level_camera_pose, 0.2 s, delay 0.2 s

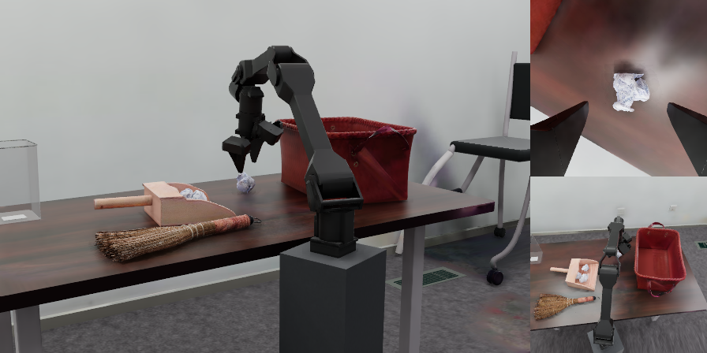R -47 259 1546, -6 97 23, -41 19 -89, 77. Camera 338, 0 19 98, 100 0 0
R488565636494597523459519411077

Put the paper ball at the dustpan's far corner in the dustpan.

R487568637494597523459518411076
